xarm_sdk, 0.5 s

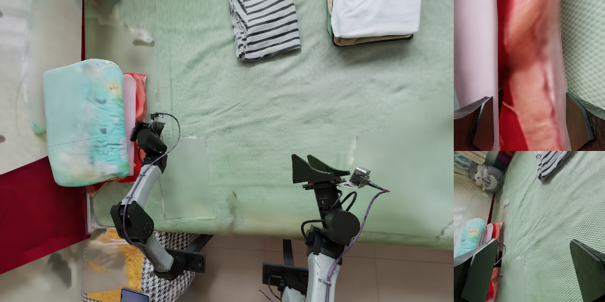R 466 -263 227, 97 21 -12, 2 -55 -83, 87. L 582 444 61, 61 73 -32, -1 -39 -92, 71. Camera 461 -193 855, 4 26 -97, 1 -97 -26
right.set_servo_cartesian([465.8, -262.8, 226.9, -98.1, -32.7, -73.6])
right.set_gripper_position(845)
left.set_servo_cartesian([581.8, 444.2, 60.7, -108.9, -13.1, -35.3])
left.set_gripper_position(693)

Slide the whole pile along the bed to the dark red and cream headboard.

right.set_servo_cartesian([465.8, -262.8, 227.1, -98.0, -32.8, -73.7])
right.set_gripper_position(847)
left.set_servo_cartesian([582.8, 368.1, 84.0, -107.7, -16.3, -37.2])
left.set_gripper_position(650)
